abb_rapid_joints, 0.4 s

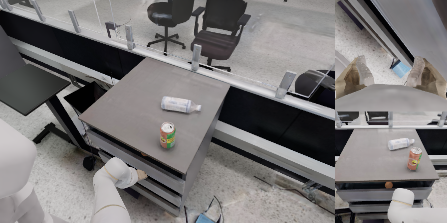R joints -16 2 67 131 -32 43 22, 358 -75 -179, 37 -6 -93, 72 -62 32, 84. Camera 127 -383 735, 57 33 -75, 50 -87 0
MoveAbsJ [-16.3,1.9,66.7,130.7,-32.3,43.1,21.9], vmax, fine, tool0;
g_MoveTo 83.6;

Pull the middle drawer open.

MoveAbsJ [-13.5,7.1,68.6,139.4,-49.9,38.6,29.8], vmax, fine, tool0;
g_MoveTo 84.7;
